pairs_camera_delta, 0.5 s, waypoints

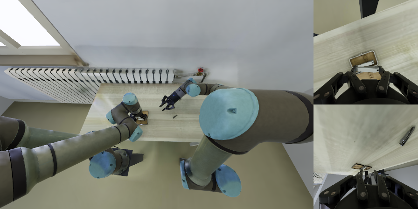R 47 30 760, -70 63 33, 48 76 -44, 39. L -139 113 776, 4 47 88, -93 -31 21, 77. Camera 770, -4 -48 -88

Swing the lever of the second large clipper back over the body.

R: position x=+133 y=-15 z=-29 rotation rx=+0.1 ry=+0.0 rz=+0.0 grip=+21 | L: position x=+6 y=+28 z=-12 rotation rx=-1.1 ry=-9.7 rz=-18.1 grip=-11
